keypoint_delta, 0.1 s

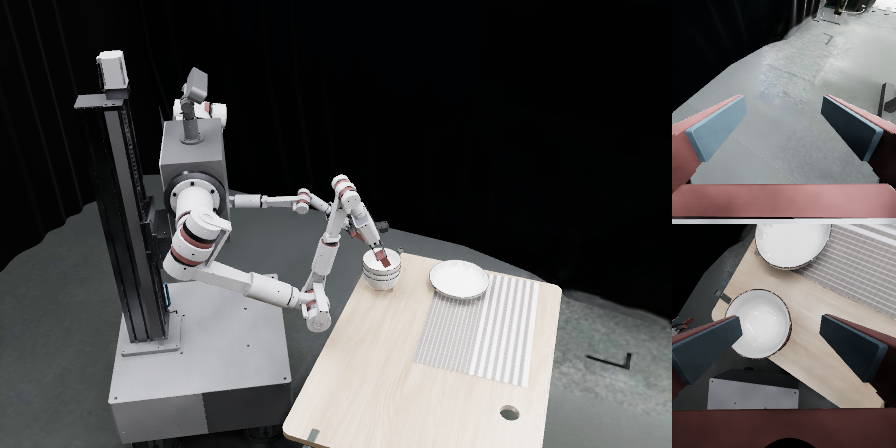R 138 1162 1536, 40 89 21, 23 13 -97, 78. L 111 1540 2184, 74 66 13, 16 1 -99, 78. Base. Camera 1318, 0 56 83, 100 0 0

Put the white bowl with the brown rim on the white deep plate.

R500500500500500500500500500 L500500500500500500500500500 B502499504
